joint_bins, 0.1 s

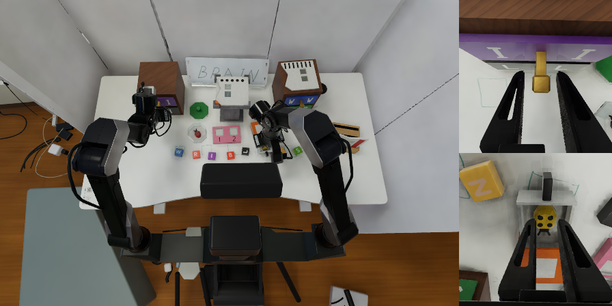R joints 31 130 -84 39 -3 -161, 329 -141 49, -1 0 -100, -20 98 0, 24. L joints -9 116 -53 -25 7 -6, 462 273 121, 71 -1 -70, -1 -100 0, 34. Camera -10 8 983, 32 0 -95, -2 -100 0

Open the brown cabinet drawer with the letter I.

128 128 128 128 128 128 63 128 128 128 128 128 128 78
